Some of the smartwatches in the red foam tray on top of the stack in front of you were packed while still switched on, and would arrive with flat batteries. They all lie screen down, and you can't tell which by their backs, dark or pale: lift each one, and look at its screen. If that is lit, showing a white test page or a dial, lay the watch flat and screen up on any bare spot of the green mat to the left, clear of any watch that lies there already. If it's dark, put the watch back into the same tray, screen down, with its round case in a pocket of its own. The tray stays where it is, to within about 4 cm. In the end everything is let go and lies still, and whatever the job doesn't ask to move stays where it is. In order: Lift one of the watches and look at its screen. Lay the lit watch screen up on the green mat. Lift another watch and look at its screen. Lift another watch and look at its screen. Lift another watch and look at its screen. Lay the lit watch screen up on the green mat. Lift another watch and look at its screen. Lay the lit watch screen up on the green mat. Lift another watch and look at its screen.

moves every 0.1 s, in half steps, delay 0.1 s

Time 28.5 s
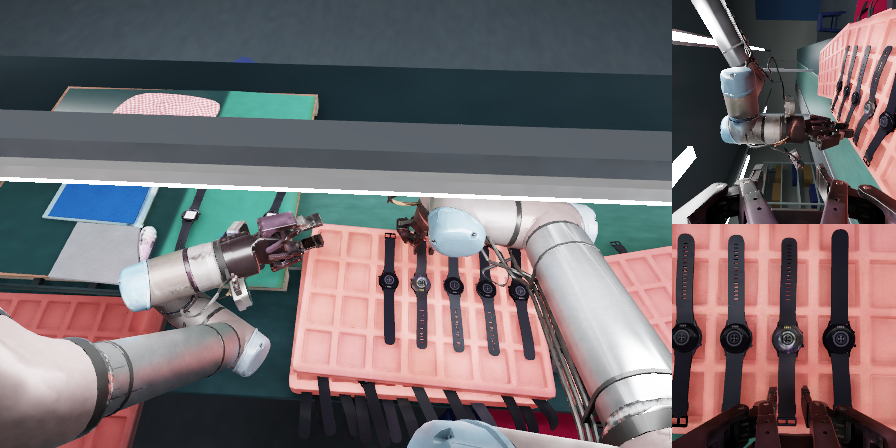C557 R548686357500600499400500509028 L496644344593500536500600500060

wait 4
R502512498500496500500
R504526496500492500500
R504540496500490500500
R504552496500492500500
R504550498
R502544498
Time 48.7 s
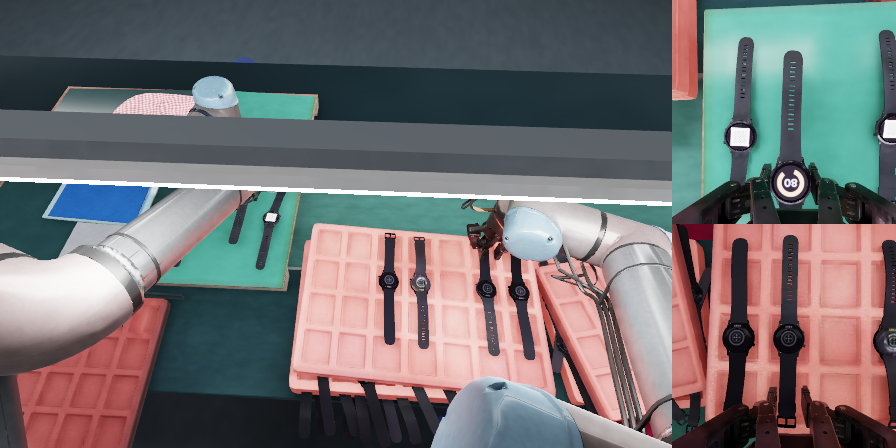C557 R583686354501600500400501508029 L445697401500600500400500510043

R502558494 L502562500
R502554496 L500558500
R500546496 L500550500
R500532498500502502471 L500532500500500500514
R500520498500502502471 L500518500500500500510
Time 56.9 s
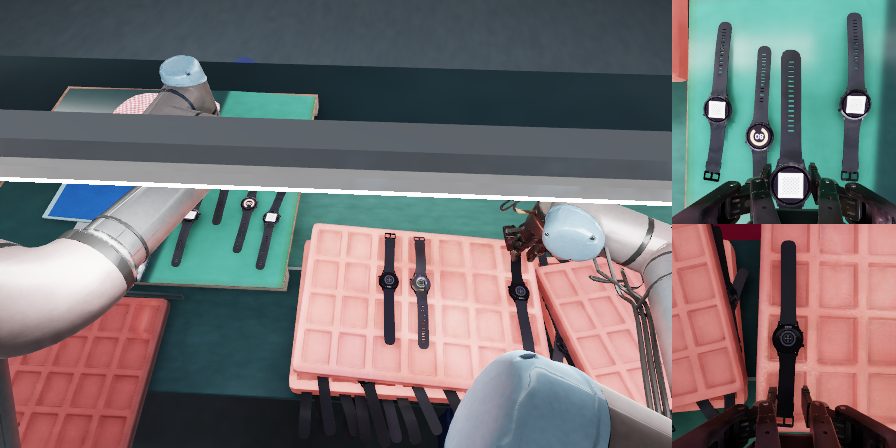C557 R600685353500600500400500508029 L433693411504600501400504508043

R500506500 L484520507498502506490
R500504500 L490510502
L494504500
L496502500
hold
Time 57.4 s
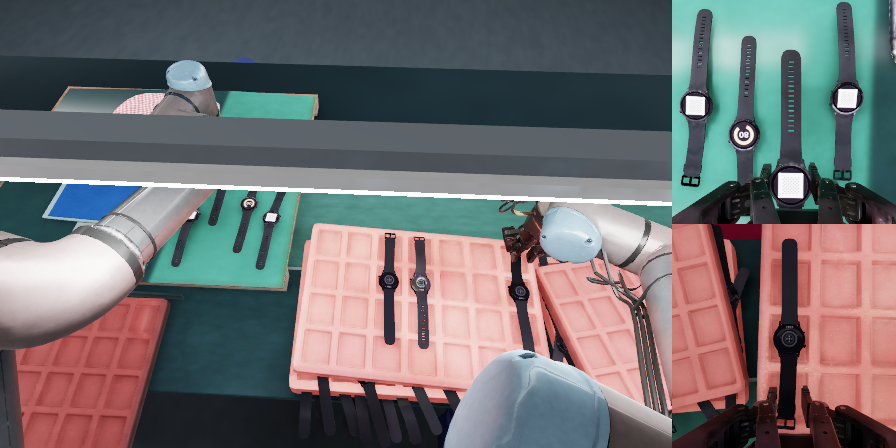C557 R600686353501600500400501508029 L430697413500600500400500509043

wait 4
R500512500500504502500 L500516500
R502526500500510500500 L500532500
R502540500500510500500 L500550500
R502552498500508500500 L500564500
R502548498 L500558500
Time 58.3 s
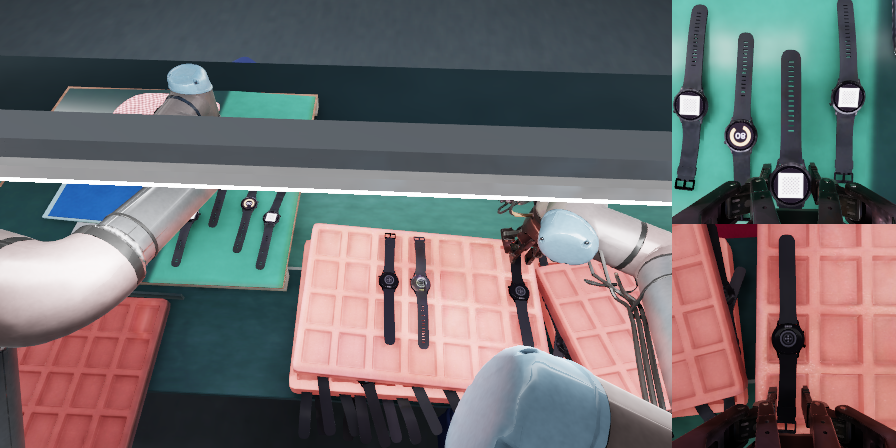C557 R600689353501600500401501510029 L430700413500600500400500509043

R502542498 L500550500
R502528500500502500471 L500534498500500500514
R502516500500502500471 L500520498500500500510
R502508500500502500471 L500510498500500500510
R502504500 L500506498500500500510
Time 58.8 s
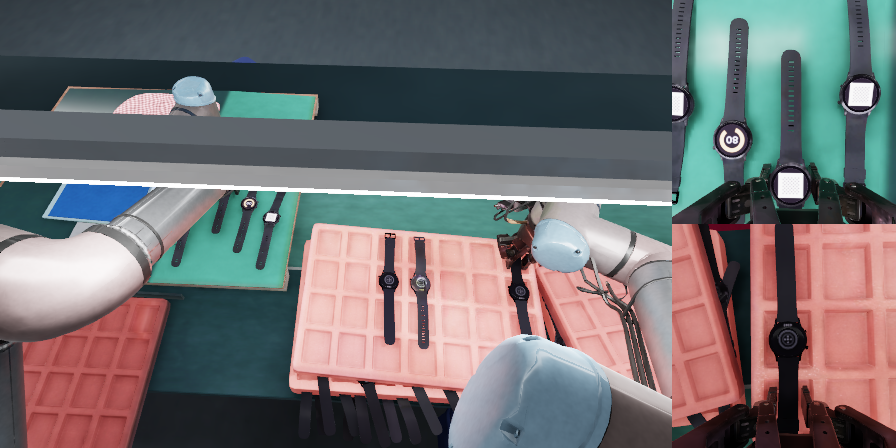C557 R600694353501600500401501512024 L430706413500600500400500509043

R502502500500500500481 L500502500500500500510
R502502500500500500481 L502502500
R502502498500500500481
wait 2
R500482500 L500486500
R498464500 L500470500
R498416500 L510430492500498496500
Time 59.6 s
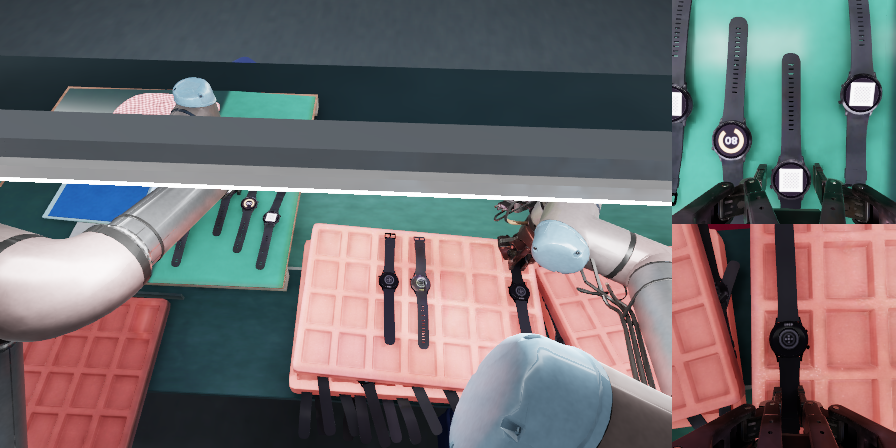C557 R600694352500600500401500512019 L430707413500600500400500509052

R498370502 L517392487502498490500
R476346505501498512490 L552370462503494472500
R456336508499496522490 L583364436506492456500
R411356514496492546490 L618370408507488436507
R375378520495488566490 L643380385508486422507
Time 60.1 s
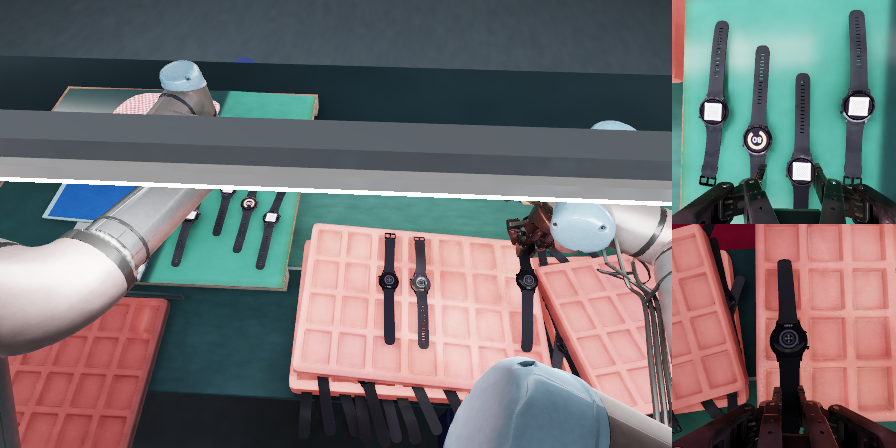C557 R598678353496600499401496511019 L435693409509600500401509507052

R341402523494486584490 L660386372508486414507
R321418526492484594490 L668388364508486408507
R311426529493484600490 L672388360508486406500
R307428531491484605490 L676388358508486404500
R305430533491484605490 L673388356508484404500
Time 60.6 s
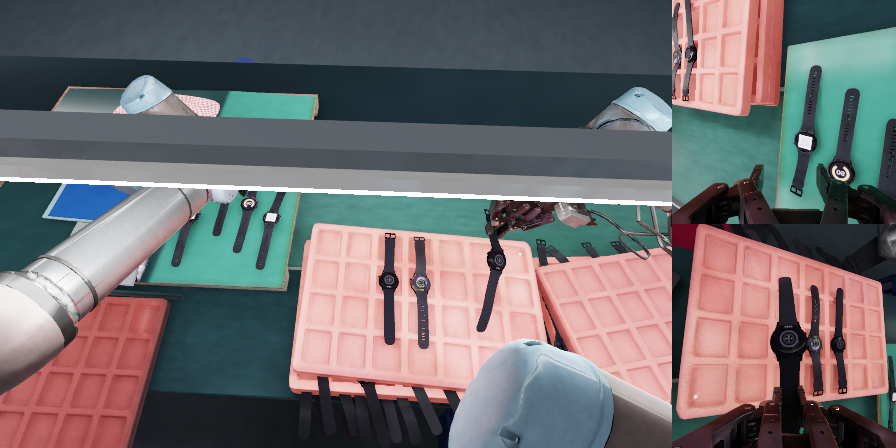C557 R575664356456589493410456505019 L458677391551586507414551501060

R303430533491484607490 L673386354508484404500
R351446527494490580490 L631412384507490428500
R399460521497494554490 L588436416504494450500
R443476513497498530490 L548460446503498472500
R472486507499500514490 L523478471501500486500
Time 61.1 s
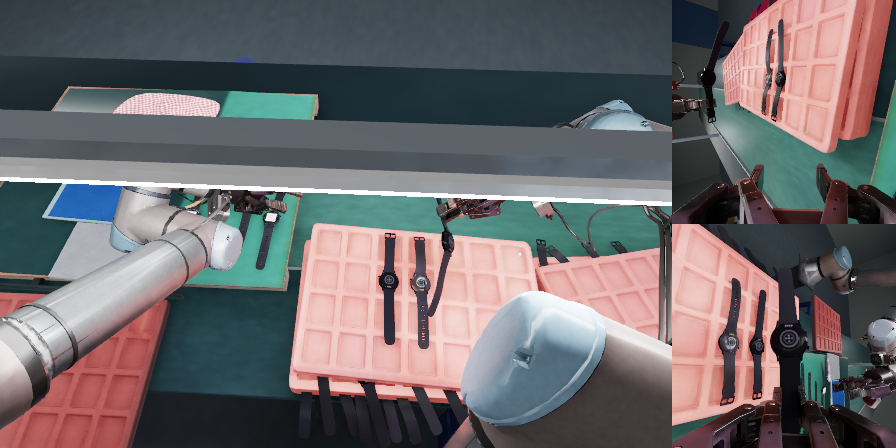C557 R550655360421559486440420502018 L481664373581557515442582498060

R486492505500500506490 L511486485500500492500
R492494502 L506490494
R496496502 L502494496
hold
hold
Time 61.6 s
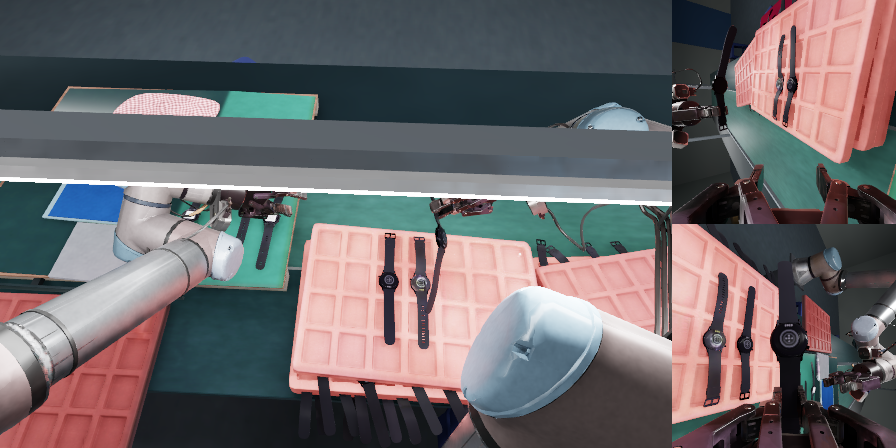C557 R547654360418556486444417502018 L483661370583553515447585498060

hold
hold
hold
hold
hold
hold
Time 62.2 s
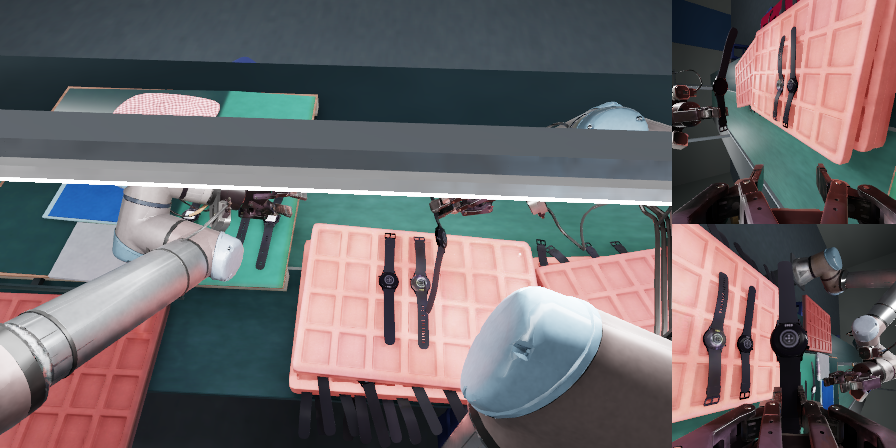C557 R548654361418556486443418502018 L483661370583553515447585498060

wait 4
R514504493500500494490
R529506489501502486490
R569516475502506462490
R606524463505508442490
R642530451506512422490
R668534444508514410490
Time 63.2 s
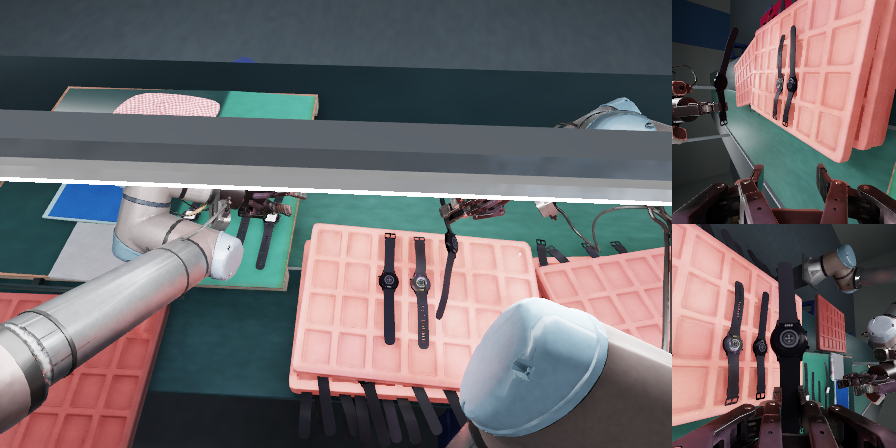C557 R554656358426566487433426502018 L483661370583553515447584498060

R683536439509516401490
R693536437509516397490
R691542437511516397490
R687544439509516399490
R654572457508514418490
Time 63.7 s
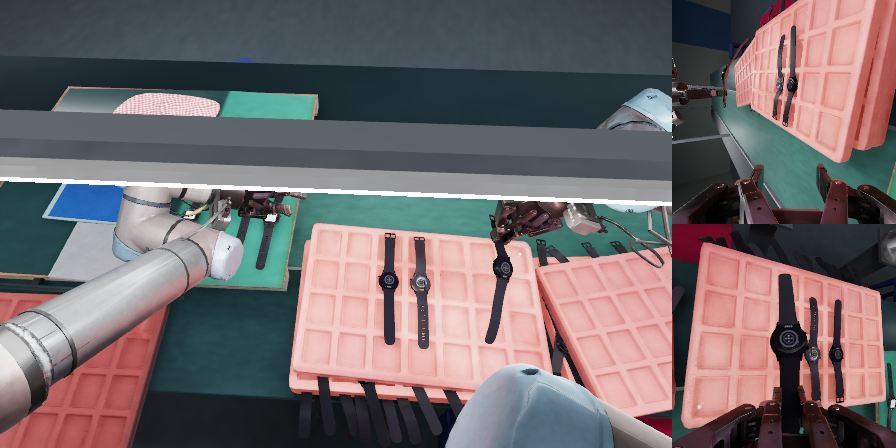C557 R581662349467594495406467505018 L483661370583553515447584498060

R623598474507512436490
R582628508504508458490
R552650538503504476490
R528650551501502488490
R515642553502500494490
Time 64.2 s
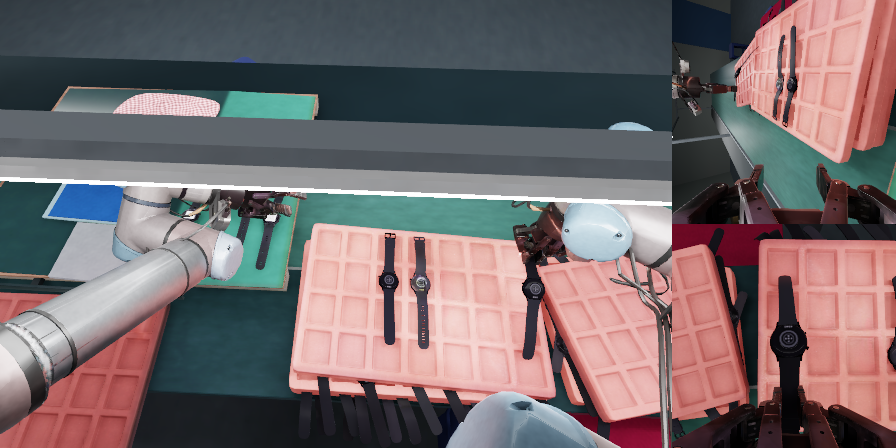C557 R598677346497600499401498510018 L483661370583553515447584498060

R506612542
R501586528
R499556516500500500514
R498532508500500500510
R498518504498500500510
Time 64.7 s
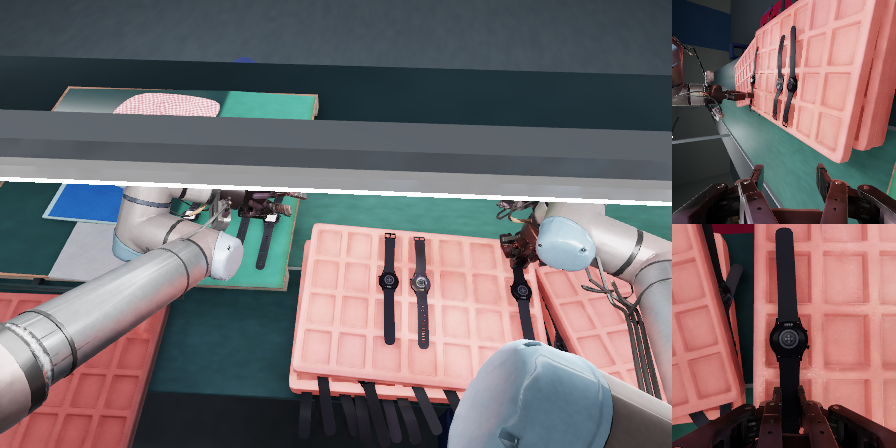C557 R600692352499600500401499510018 L483661370583553515447584498060

R498510502498500500510
R498506502
hold
hold
R500482502
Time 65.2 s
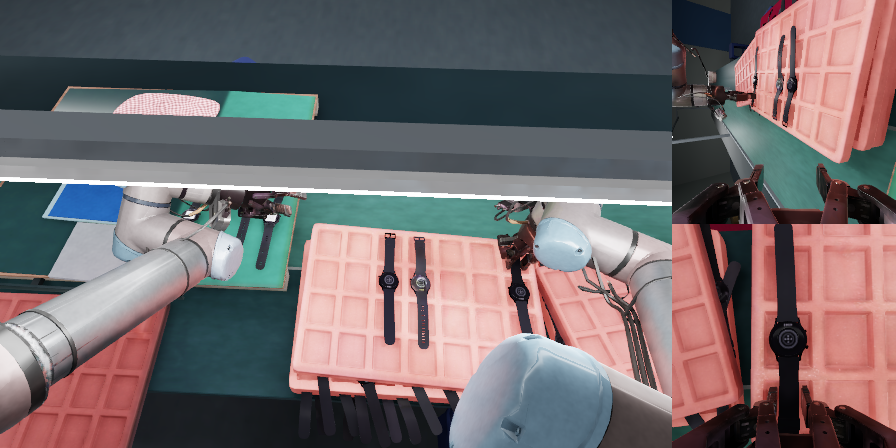C557 R600694352499600499401499510028 L483661370583553515447584498060

R500464500
R500414500500500500540 L500500502500500500528
R502368500502500500540 L500500502500500500528
R502352500502500500540 L500500502500500500528
R502348500502500500540 L500500500502500500528
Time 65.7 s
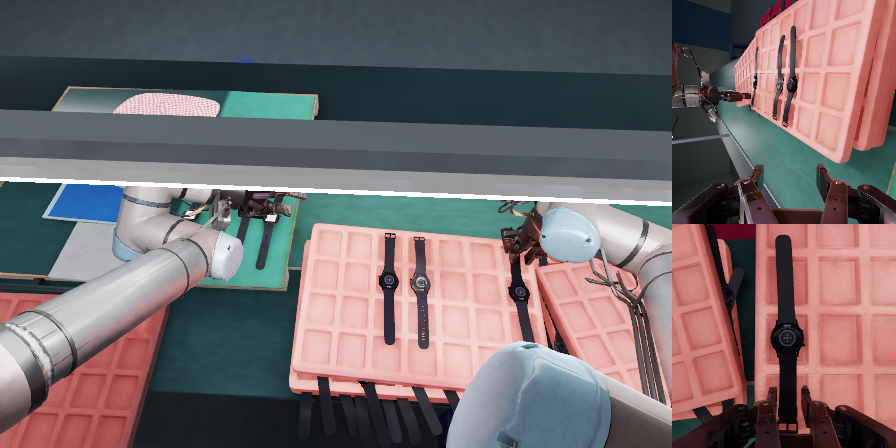C557 R600686353499600499401499510036 L483661370583553515447584498064

R500384498502500500540 L500498500502500500519
R500420498502500500529
R500452498500500500519
R500474498500500500519
R500484500500500500506
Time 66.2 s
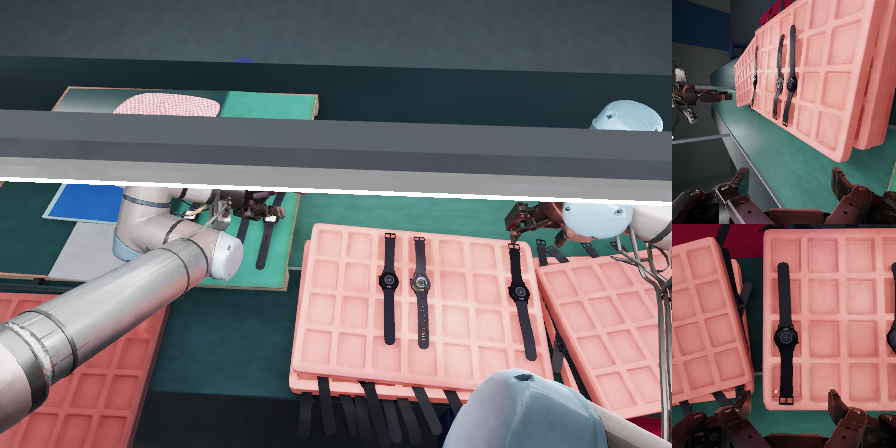C557 R600671353499600499401499510084 L483661371583553515447584498087

R500492500
hold
hold
hold
R500504500
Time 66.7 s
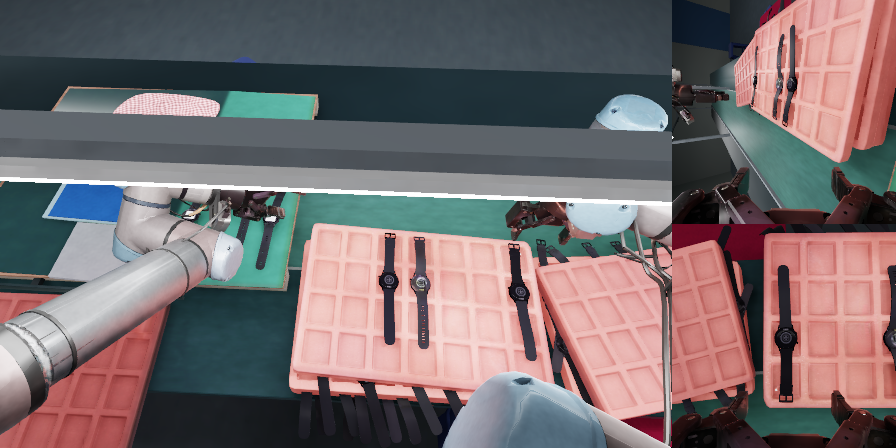C557 R600669353499600499401499510087 L483661370583553515447584499087

R502504500
R500504500
hold
hold
hold
hold
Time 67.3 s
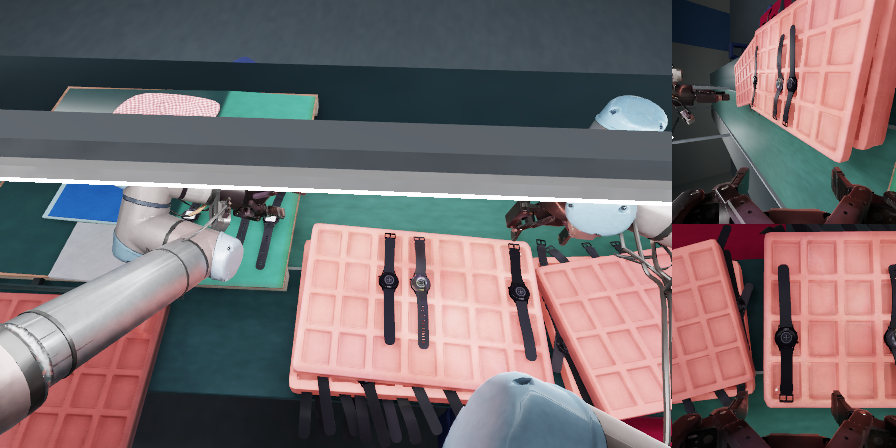C557 R600669353499600499401499510087 L483661370583553515447584499087

hold
hold
hold
hold
hold
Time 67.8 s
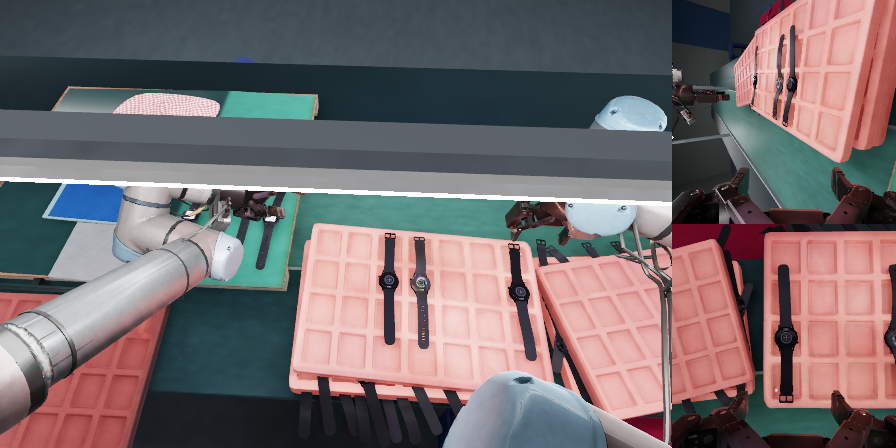C557 R600669353499600499401499510087 L483661370583553515446584498087

hold
hold
hold
hold
hold
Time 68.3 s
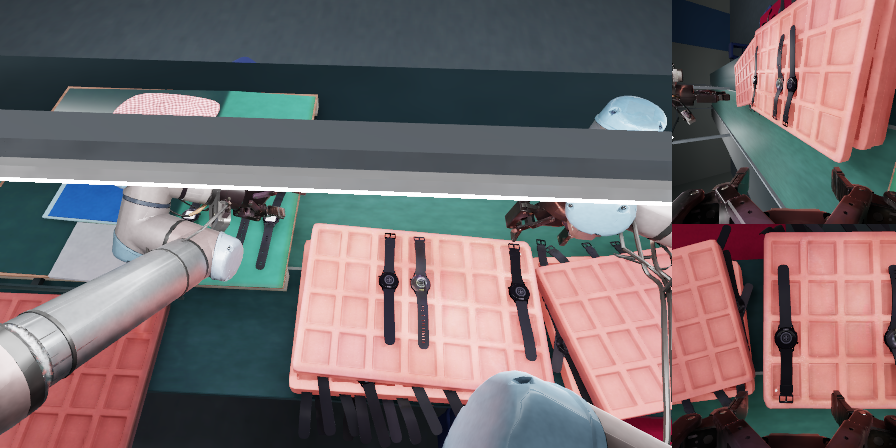C557 R600669353499600499401499510087 L483661370583553515447584499087

done
